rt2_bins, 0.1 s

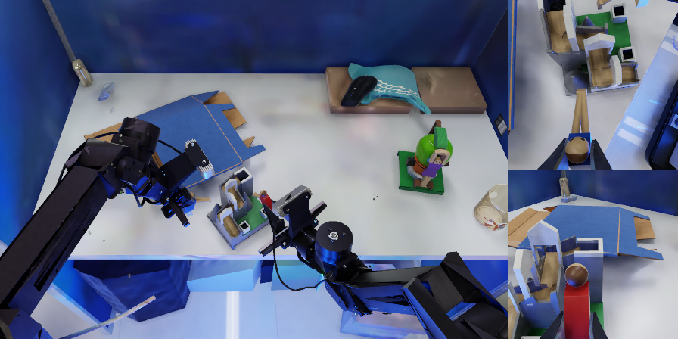R 407 -54 121, 80 57 -15, 58 -81 1, 14. L 405 108 169, 23 -46 -86, -89 -46 1, 14. Camera -6 3 854, 57 -3 -82, -6 -100 0

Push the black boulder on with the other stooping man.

0 130 129 127 129 127 128 255 123 125 127 130 127 131 255
